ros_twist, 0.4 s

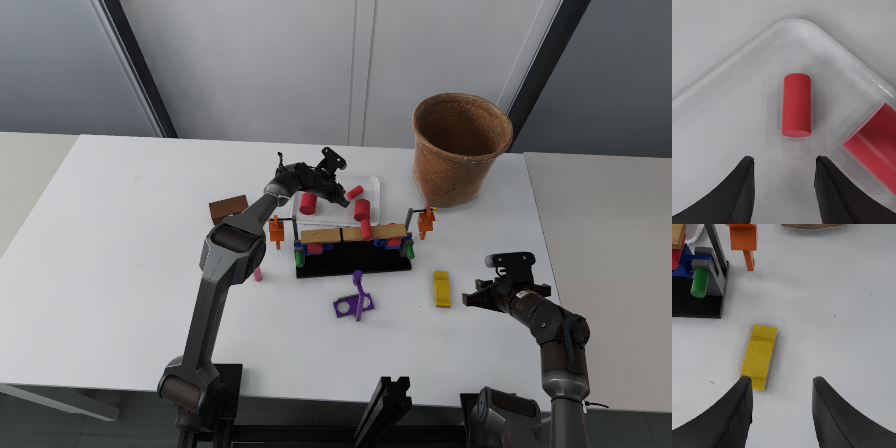R 230 -282 197, 66 12 -75, 18 -98 1, 36. L 559 48 70, 47 -45 -76, -70 -72 -1, 36. Camera -141 24 937, 56 2 -83, 6 -100 2

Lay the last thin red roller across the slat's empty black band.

right_twist: {linear: {x: 0.000, y: 0.000, z: 0.001}, angular: {x: 0.00, y: 0.00, z: 0.00}}
right_gripper: {position: 0.036}
left_twist: {linear: {x: 0.015, y: -0.014, z: -0.024}, angular: {x: 0.00, y: 0.00, z: 0.00}}
left_gripper: {position: 0.036}
